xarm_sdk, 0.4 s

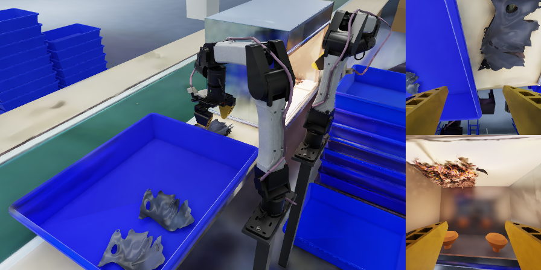R 103 -469 230, 83 -2 -55, 0 100 -4, 94. L 283 43 144, 1 3 -100, -13 -99 -3, 90. Camera -174 795 686, 46 -68 -56, -83 -56 -1
right.set_servo_cartesian([102.8, -469.3, 229.6, -175.9, 56.2, -176.7])
right.set_gripper_position(850)
left.set_servo_cartesian([283.5, 42.6, 143.9, -178.4, -0.1, -7.7])
left.set_gripper_position(809)

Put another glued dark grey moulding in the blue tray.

right.set_servo_cartesian([102.8, -469.3, 229.7, -175.8, 56.2, -176.7])
left.set_servo_cartesian([283.1, -35.9, 125.4, -176.1, -0.7, 11.1])
left.set_gripper_position(822)
